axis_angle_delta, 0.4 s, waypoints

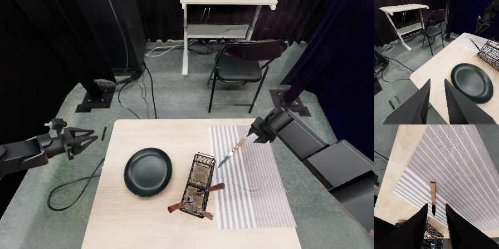R 508 -270 82, 0 24 -97, -69 -70 -17, 35. L 459 370 203, 59 -66 -47, -74 -67 0, 28. Base. Camera 217 25 701, 50 0 -87, 0 -100 0

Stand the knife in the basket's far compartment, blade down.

right position: 0.6 1.4 -2.8; rotation: 0.00 1.00 -0.02 8.1; gripper: 3.6
left position: 0.0 0.0 0.0; gripper: 2.9
